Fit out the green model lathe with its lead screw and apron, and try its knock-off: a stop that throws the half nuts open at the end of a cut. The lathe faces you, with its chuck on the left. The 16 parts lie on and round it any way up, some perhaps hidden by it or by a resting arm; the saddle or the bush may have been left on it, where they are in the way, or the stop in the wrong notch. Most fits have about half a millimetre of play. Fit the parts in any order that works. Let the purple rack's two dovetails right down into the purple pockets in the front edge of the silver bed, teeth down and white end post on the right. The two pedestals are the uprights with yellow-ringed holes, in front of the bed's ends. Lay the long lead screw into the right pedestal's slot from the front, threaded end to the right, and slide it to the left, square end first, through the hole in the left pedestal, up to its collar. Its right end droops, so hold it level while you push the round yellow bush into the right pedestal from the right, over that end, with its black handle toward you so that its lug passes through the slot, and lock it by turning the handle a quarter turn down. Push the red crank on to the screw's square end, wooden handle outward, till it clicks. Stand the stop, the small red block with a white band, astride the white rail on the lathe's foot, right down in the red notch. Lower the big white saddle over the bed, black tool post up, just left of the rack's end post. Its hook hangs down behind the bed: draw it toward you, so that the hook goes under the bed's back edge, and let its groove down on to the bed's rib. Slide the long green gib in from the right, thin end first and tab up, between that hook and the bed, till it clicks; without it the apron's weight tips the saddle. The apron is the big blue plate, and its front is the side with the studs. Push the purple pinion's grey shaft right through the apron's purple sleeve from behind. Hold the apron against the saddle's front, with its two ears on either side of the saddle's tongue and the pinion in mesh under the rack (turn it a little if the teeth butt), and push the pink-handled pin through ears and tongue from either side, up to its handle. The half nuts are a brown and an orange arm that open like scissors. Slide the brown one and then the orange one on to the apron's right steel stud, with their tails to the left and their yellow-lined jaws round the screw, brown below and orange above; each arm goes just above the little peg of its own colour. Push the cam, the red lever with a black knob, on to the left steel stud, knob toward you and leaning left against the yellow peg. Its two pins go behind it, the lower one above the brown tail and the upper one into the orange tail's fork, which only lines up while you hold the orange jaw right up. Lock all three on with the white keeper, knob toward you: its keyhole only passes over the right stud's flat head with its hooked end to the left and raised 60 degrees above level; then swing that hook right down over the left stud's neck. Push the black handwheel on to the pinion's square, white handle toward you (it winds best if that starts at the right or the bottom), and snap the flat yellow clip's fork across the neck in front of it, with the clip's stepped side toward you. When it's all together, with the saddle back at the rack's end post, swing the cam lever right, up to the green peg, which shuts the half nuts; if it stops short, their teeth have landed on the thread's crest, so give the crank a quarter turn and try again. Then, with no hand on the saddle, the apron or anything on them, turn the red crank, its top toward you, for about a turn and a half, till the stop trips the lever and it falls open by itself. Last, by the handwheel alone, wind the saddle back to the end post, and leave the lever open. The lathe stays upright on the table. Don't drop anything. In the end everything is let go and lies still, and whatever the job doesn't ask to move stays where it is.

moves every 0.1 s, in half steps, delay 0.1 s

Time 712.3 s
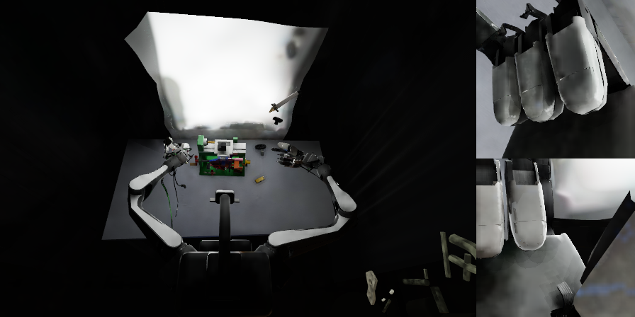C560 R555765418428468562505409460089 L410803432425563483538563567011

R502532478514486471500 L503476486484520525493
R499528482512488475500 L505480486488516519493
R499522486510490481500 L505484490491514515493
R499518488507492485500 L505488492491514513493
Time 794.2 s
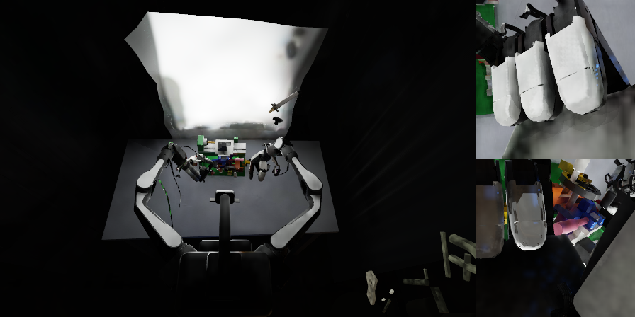C560 R532794393440521423535420451089 L473795415555548568529566430000

L504498498
hold
hold
hold
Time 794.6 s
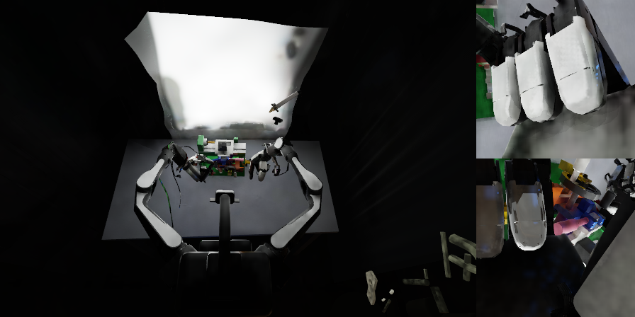C560 R532794393440521423535420451089 L474795415555548568529566430000

L506498500
L512496501502500498500
L514496499
L514496499
L514498499
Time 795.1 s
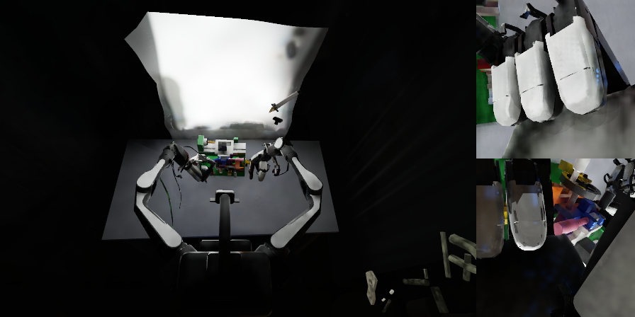C560 R532794393440521423535420451089 L476795415555547569530566431000

L508498499
hold
hold
hold
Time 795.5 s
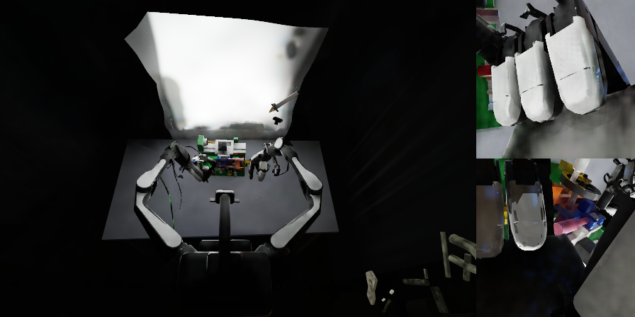C560 R532794393440521423535420451089 L478795415555547569530566431000

hold
L502500502
L504500502
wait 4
L475498492
L449496484498502500500
L429508486505498508500
L423522488513496515500
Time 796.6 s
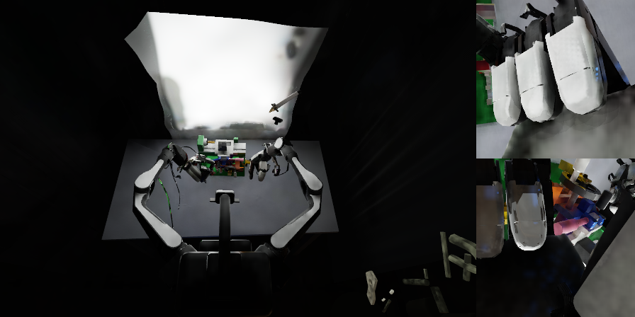C560 R532794393440521423535420451089 L472794413555547569529567432000

L432528495523498520500
L442528499528498524500
L450522504532500523514
L454518500532504521507
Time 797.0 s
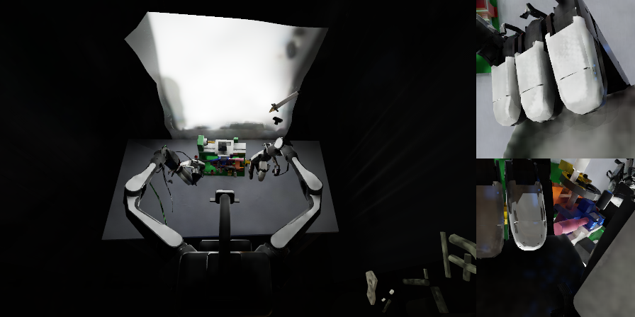C560 R532794393440521423535420451089 L460800414548540578518582446000

L456516501532506521506
L458512501535508519506
L462508501533510517507
L464506499533512519507
